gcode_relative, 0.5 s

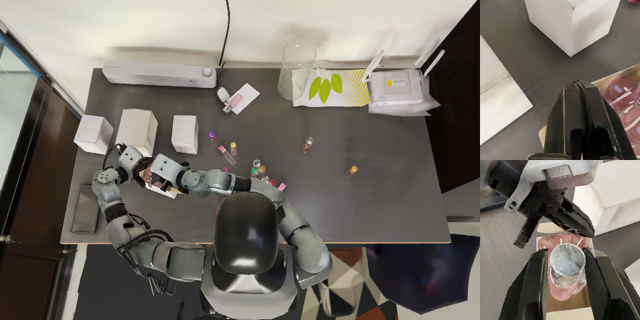R 246 263 179, 33 78 -53, 92 -39 0, 22. L 310 319 93, 63 -55 -56, -66 -75 -2, 0. Camera -31 16 1053, 35 2 -94, 4 -100 -1

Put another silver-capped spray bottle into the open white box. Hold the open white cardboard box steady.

T1 G91 G1 X-2.8 Y2.5 Z-4.7 A2.1 B-0.5 C0.4 S11.8
T2 G91 G1 X-0.1 Y-0.1 Z0.0 A-0.1 B0.3 C0.0 S0.4
